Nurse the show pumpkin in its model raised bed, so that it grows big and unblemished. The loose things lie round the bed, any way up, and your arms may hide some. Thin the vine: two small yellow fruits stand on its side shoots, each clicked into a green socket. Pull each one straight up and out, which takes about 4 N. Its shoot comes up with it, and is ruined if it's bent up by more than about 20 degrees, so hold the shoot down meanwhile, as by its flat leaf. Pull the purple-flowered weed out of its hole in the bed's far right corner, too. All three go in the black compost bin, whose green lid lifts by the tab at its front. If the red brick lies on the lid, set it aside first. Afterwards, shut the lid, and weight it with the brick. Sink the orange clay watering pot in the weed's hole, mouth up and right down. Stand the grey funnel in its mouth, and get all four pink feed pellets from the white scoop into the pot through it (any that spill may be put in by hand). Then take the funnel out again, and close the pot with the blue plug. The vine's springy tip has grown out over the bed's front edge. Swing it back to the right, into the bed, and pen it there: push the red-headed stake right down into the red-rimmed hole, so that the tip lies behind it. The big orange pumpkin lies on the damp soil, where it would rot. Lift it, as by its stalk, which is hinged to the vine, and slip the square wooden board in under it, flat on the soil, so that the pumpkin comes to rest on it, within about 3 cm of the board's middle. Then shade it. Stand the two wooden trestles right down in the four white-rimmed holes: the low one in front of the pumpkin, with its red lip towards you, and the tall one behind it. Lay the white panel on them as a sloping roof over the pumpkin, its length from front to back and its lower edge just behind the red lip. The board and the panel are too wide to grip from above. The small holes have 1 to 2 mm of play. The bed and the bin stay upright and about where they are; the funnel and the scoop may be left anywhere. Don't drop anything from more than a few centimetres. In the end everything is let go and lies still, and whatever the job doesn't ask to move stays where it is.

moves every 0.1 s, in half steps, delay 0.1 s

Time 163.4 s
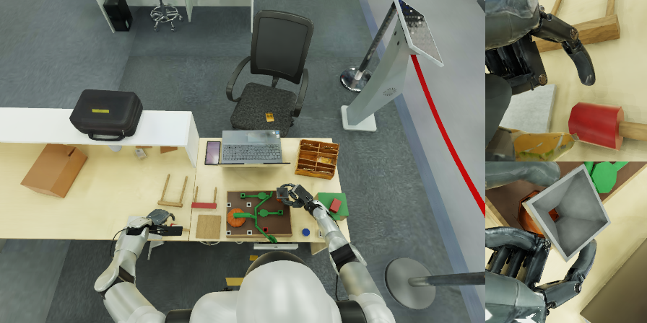C563 R548795357405531504504500600054e596754276 L410813325516596476487478403047e392738256

R499506498498500499521
R500500500500500500505
hold
hold
hold
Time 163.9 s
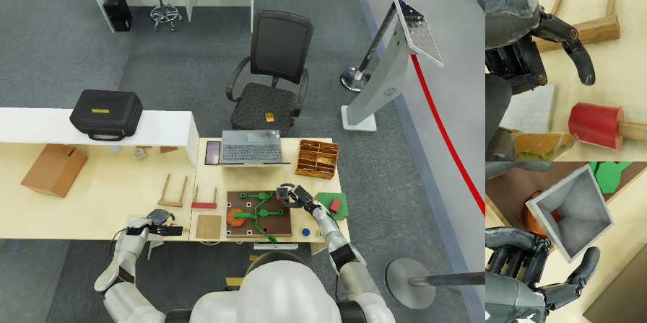C563 R548796357405532503504501600073e597754275 L410813325516596476487478403047e392738256

R518470499499500498500
R537440498
R540450489500500484500
R528472480500498471500
R520486459501498466500
R518494445499498465500
